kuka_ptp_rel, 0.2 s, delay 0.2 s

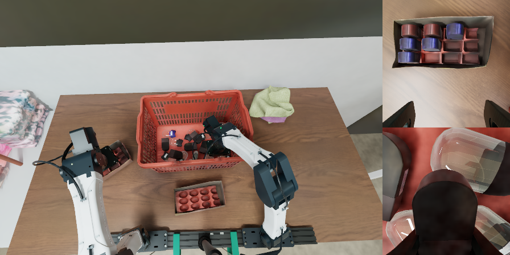R joints 27 119 87 -55 2 27, 358 -74 47, 5 -1 -100, 0 -100 1, 38. L joints 19 76 77 -68 -8 -14, 267 376 234, 31 28 -91, 59 -81 -5, 59. Camera 46 59 916, 46 -2 -89, -3 -100 0

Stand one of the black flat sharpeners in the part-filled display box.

R: PTP_REL {A1 0.01, A2 0.01, A3 -0.02, A4 0.19, A5 0.07, A6 -0.02}
R: GRIP(28.5)
L: GRIP(58.5)
